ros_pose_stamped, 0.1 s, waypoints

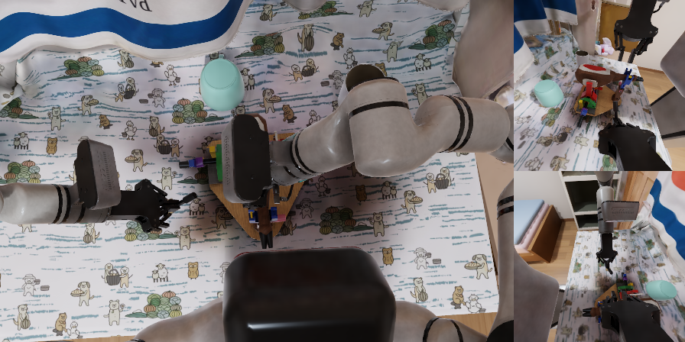R 236 47 248, 0 46 -89, 100 0 -1, 21. L 225 170 144, 4 -68 -74, -97 -19 12, 4. Camera 109 28 964, 20 -1 -98, -7 -100 0
right_pose: {position: {x: 0.2364, y: 0.0471, z: 0.2480}, orientation: {x: -0.689, y: -0.686, z: -0.164, w: 0.168}}
right_gripper: {position: 0.0207}
left_pose: {position: {x: 0.2245, y: 0.1699, z: 0.1441}, orientation: {x: 0.733, y: -0.575, z: 0.239, w: 0.273}}
left_gripper: {position: 0.0043}

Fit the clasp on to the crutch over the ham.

right_pose: {position: {x: 0.2381, y: 0.0461, z: 0.2469}, orientation: {x: -0.688, y: -0.689, z: -0.163, w: 0.161}}
right_gripper: {position: 0.0204}
left_pose: {position: {x: 0.2275, y: 0.1406, z: 0.1625}, orientation: {x: 0.689, y: -0.596, z: 0.278, w: 0.304}}
left_gripper: {position: 0.0000}
